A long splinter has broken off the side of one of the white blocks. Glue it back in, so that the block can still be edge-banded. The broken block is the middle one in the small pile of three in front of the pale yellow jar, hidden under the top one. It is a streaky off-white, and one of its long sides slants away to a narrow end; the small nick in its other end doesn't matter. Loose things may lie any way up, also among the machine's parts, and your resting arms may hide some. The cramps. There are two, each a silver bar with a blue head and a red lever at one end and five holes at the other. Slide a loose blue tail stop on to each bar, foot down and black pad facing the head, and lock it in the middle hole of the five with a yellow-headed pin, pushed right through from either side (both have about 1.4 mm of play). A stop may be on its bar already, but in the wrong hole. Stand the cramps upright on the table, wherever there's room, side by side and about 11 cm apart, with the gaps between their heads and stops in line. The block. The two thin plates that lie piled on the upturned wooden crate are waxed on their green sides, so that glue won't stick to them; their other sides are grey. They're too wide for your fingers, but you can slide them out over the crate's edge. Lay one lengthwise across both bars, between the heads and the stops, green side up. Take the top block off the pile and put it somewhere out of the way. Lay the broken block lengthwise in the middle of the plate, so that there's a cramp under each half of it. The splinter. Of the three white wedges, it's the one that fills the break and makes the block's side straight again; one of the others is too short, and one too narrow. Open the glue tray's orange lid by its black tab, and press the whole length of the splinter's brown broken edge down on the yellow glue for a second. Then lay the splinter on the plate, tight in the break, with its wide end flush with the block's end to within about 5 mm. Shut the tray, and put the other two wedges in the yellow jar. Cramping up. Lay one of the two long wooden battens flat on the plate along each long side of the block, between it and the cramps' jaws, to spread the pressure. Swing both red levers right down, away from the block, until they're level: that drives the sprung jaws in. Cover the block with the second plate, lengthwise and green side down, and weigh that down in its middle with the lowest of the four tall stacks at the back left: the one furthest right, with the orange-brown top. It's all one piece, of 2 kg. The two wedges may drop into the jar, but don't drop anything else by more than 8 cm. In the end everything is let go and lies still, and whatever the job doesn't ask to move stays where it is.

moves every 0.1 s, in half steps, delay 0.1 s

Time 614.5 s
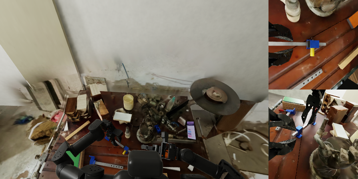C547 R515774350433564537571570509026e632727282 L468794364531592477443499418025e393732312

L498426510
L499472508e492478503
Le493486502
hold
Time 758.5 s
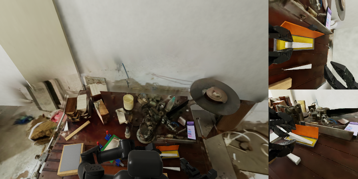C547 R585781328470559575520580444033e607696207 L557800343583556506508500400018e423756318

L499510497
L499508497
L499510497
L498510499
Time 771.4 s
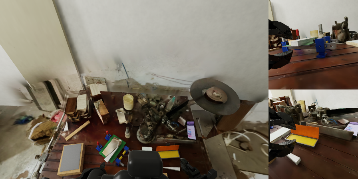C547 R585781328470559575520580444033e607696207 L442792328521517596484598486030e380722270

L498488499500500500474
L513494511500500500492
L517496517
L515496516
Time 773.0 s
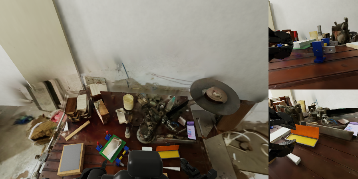C547 R585781328470559575520580444033e607696207 L445790331520517597484598487000e380723270

L484458481
L498488495
hold
hold
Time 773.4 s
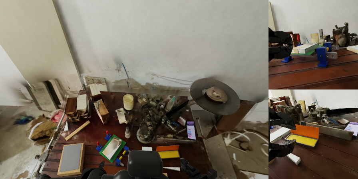C547 R585781328470559575520580444033e607696207 L443784328520517596484598486000e378717273

hold
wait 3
R484472530501498498511
R469442559500496496511
R465444558499482487509
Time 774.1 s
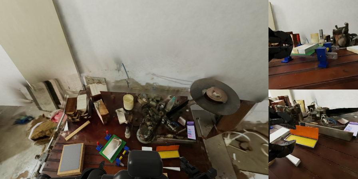C547 R584778331471561574521579443038e609696208 L443783328520517596484598486000e378717273

R477468538497472480500
R490486520497482486500
R490488520496482483500
R488488521493474478500
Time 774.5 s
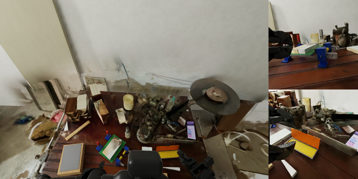C547 R580773337468567567537574444043e617698215 L443783328520517596484598486000e378717273

R488486519497480484500
R492490521497482484500e534512541
R490494522493476478500e544512559
R485488533495468474500
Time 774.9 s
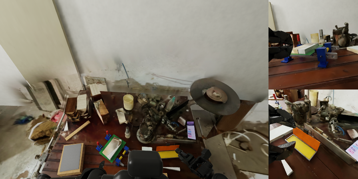C547 R578772340468574559554566447043e624698224 L443783328520517596484598486000e378717273

R485490533493468474500
R485494533493470474500
R484496532492468476500
R484498530492468476500
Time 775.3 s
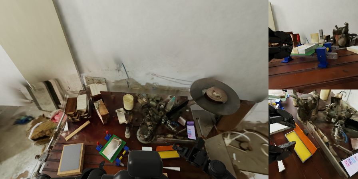C547 R575771345471583547575550457043e634699241 L443783328520517596484598486000e378717273

R488498532495470474500
R490498522497482486500
R488500519496484488500
R493506519494480483500
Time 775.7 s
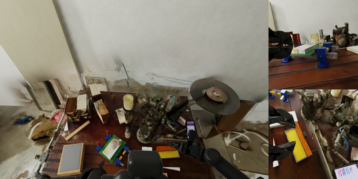C547 R573771349476589538587537469043e638698258 L443783328520517596484598486000e378717273

R490502522496480483500
R490502520497482486500
R491504518497482486500
R492504516497484486500
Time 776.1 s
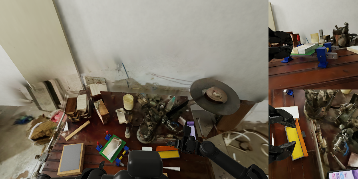C547 R572773352481593532594526480043e639697270 L443783328520517596484598486000e378717273

R492502514496486488500
R493502512497488490500
R494502515497490490500
R495504513497490490500
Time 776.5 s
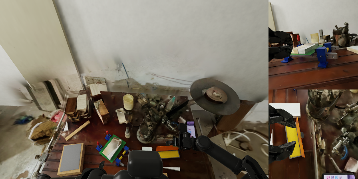C547 R571774354486595527598518488043e639697280 L443783328520517596484598486000e378717273

R496504511497490490500
R496504509498490493500
R496502511498490493500
R496502511497490492500
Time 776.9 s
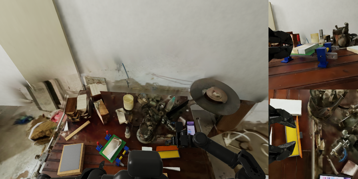C547 R570775355490596525599511494043e637696286 L443783328520517596484598486000e378717273

R496504509497490492500
R496506509499492491500
R496506509499492491500
R495504509497490492500
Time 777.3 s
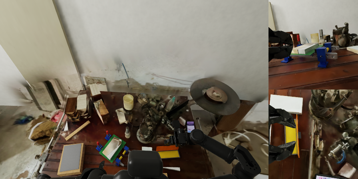C547 R570776357494597522600506501043e636696292 L443783328520517596484598486000e378717273

R496504509497490492500
R497504507498492493500
R499502504
hold
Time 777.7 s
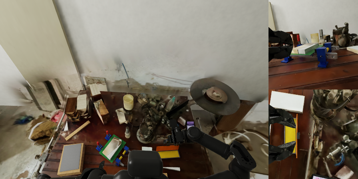C547 R569777358497598520600501506043e634696297 L443783328520517596484598486000e378717273

hold
hold
R503510503
R503518503
R500522500
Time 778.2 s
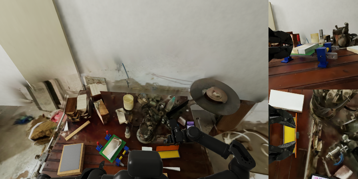C547 R569777359498598521600500507043e634696298 L443783328520517596484598486000e378717273

R498520499
R497518501497502501500
R499518502
R500516500
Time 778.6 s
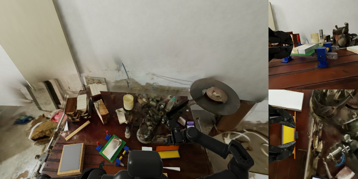C547 R570781359498598520600501506043e633697299 L443783328520517596484598486000e378717273

R499514497
R498512499
R498512499
R500510500
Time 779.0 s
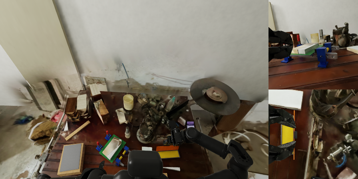C547 R570783360498598520600501506043e633697299 L443783328520517596484598486000e378717273

R498510499
R497512501
R498512499
R498512499
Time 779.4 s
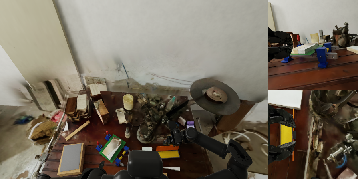C547 R570785360498598520600501506043e633698300 L443783328520517596484598486000e378717273

R498510499
R498512499
R500512500
R498512499
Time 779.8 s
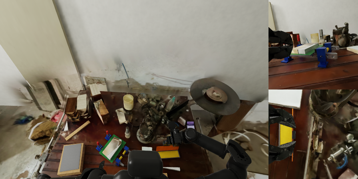C547 R570787360498598520600501506043e633698300 L443783328520517596484598486000e378717273

R498508499498500499476
R498504499498500499476
R500502500500500500482
R499500497500500500493
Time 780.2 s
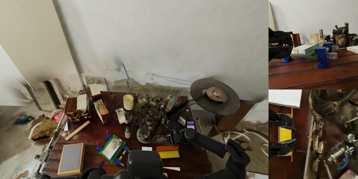C547 R570788360499598520600500506027e632699301 L443783328520517596484598486000e378717273

R499500497500500500494
R499500497500500500494
R499500497500500500494
R498500499500500500504
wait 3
R500496487504500501507
R500494477506500500500
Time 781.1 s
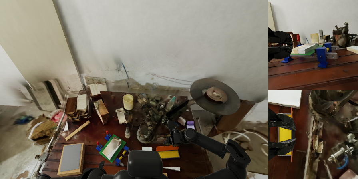C547 R570788360499598520600500506026e633699300 L443783328520517596484598486000e378717273

R503492475506500500500
R503494475508500501500
R504496474510500502500
R504498474510500502500
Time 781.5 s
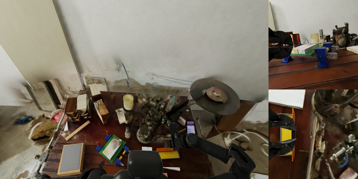C547 R570787355498597526600500506026e635699293 L443783328520517596484598486000e378717273

R504502474510502502500
R502504471510502502500
R502506471508500501500
R501510468506500502500
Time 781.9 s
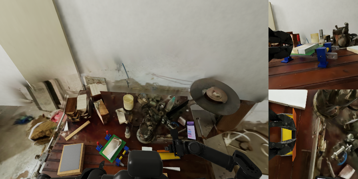C547 R570786351498594534600500506026e638700285 L443783328520517596484598486000e378717273

R502514467506500502500
R501516468506500502500
R502520467500500500500
R502522467494502500500
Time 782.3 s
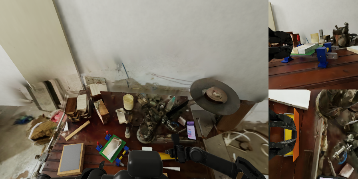C547 R570788346497592539600500506026e639700278 L443783328520517596484598486000e378717273

R502520473491502501500
R502520477491500501500
R504524478489500500500
R503524482490500498500
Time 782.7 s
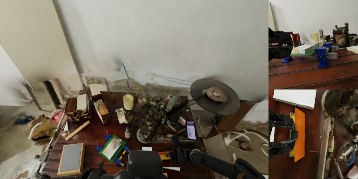C547 R570792341497594534600501506026e639701277 L443783328520517596484598486000e378717273

R503524486490500498500
R505526487490500498500
R504526489492500499500
R505526493492502499500
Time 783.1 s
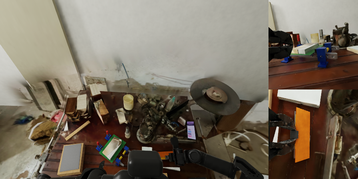C547 R571796337498596528600501506026e639702280 L443783328520517596484598486000e378717273

R504530495492502499500
R505524498494500500500
R504524500494500500500
R504526501492502499500
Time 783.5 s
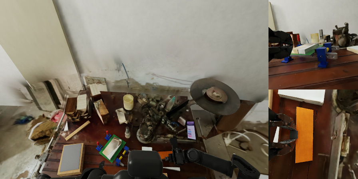C547 R571801336498597522600501506026e638703283 L443783328520517596484598486000e378717273

R503520503
R504508506498500499514
R504502506500500500514
R502500505503500499512
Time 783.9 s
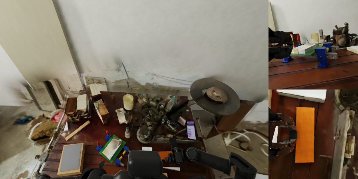C547 R571804335498598519600501506031e637704285 L443783328520517596484598486000e378717273

R502500505503502499505
hold
hold
hold
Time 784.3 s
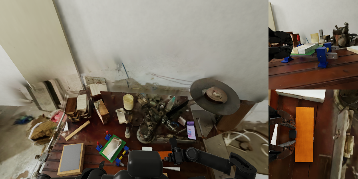C547 R571804336498598520600501505039e637703285 L443783328520517596484598486000e378717273

hold
R501482498
R502466494
R499444497
R500432500
R500454506
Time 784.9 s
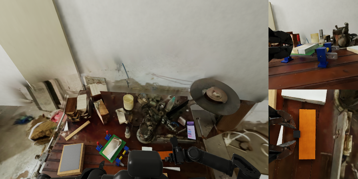C547 R571797334499598518600500505039e638702282 L443783328520517596484598486000e378717273

R500482511
R500496504
R499496502
R499496504
R499496504
hold
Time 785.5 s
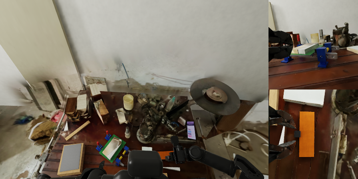C547 R571793334499598519600500505039e638701281 L443783328520517596484598486000e378717273

hold
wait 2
L497498501502504501500e496490509
L488492508507514509500e492474527
L475488516515528523500e491448548
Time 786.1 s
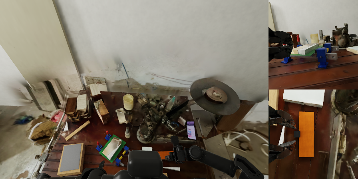C547 R571793335499598520600500505039e638701281 L442783329523516596483598488000e378714275

L459480523522540532500e490424565
L442470529526550540500e497400576
L430462533527556547500e508382580
L416452535525558552500e521370574
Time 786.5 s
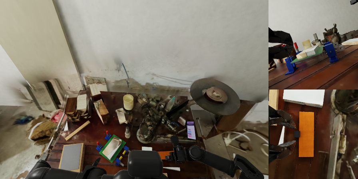C547 R571793335499598520600500505039e638701281 L434777333548509587461591512000e377698287

L406440535520558555500e534364562
L397430534515552557500e548364548
L399424530512544554500e553378531
L410426524508536546500e551400517
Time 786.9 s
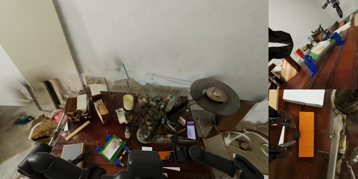C547 R571793335499598520600500505039e638701281 L416765340573522565441569542000e384673299

L429438518506526536500e544426508
L455458511504514523500e528456504
L481482504501504509500e513482500
L494498500
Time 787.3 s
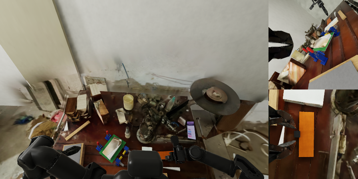C547 R571793335499598520600500505039e638701281 L404754343576536554436554554000e391659301

L498502499
hold
hold
L490508505499498504500e500502504
L465526525492492510500e503504514
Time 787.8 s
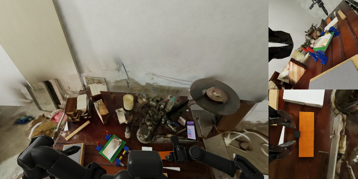C547 R571793335499598520600500505039e638701281 L403754343576537554435554554000e392659302

L432552551484486520500e506510528
L402570578480480531500e510516542
L378580597478474536500e514522554
L365582609476470540500e517530562
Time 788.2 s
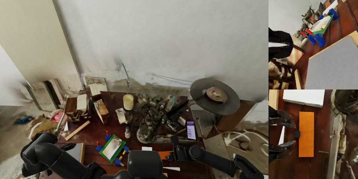C547 R571793335499598520600500505039e638701281 L387766355560555559420547537000e393661308

L362582617476468542500e518538565
L369576621478468541500e520544565
L383570618481468538500e519552563
L404564607483468534500e520554559
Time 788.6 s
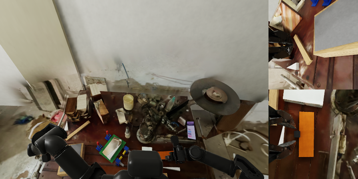C547 R571793335499598520600500505039e638701281 L357781379524577559403524508000e397668320

L429558591485470529500e521554553
L453552574487474523500e520552544
L471546555487480517500e515546534
L485536539489484511500e510538523
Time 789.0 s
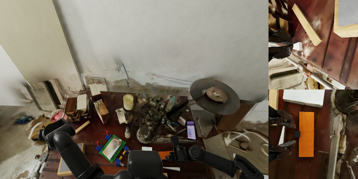C547 R571793335499598520600500505039e638701281 L342792395495585552401504484000e400678329

L495522524496490505500e507524515
L503510510e503510508
L500506500
hold
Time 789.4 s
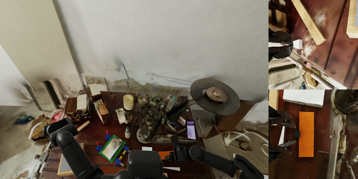C547 R571793335499598520600500505039e638701281 L340796400489586549402500478000e401682332

hold
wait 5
L501510503500500500540
L502518507500500500540
L500524506500500500540
